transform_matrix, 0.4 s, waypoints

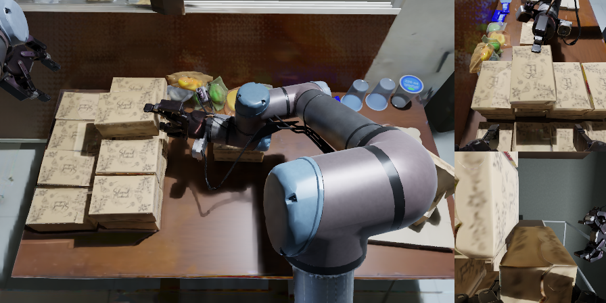R 576 211 179, 22 97 -3, 0 3 100, 73. L 579 414 300, 0 -50 -87, -100 -1 1, 87. Camera 43 11 947, 49 -1 -87, 0 -100 1
right matrix: -0.975 -0.004 0.223 0.576 0.223 0.027 0.974 0.211 -0.010 1.000 -0.025 0.179; gripper: 0.073
left matrix: 0.009 -1.000 -0.001 0.579 -0.867 -0.007 -0.498 0.414 0.498 0.005 -0.867 0.300; gripper: 0.087

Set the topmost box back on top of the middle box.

right matrix: -0.975 -0.007 0.224 0.576 0.221 0.140 0.965 0.218 -0.038 0.990 -0.135 0.150
left matrix: 0.009 -1.000 -0.001 0.579 -0.867 -0.008 -0.498 0.414 0.498 0.005 -0.867 0.299; gripper: 0.088
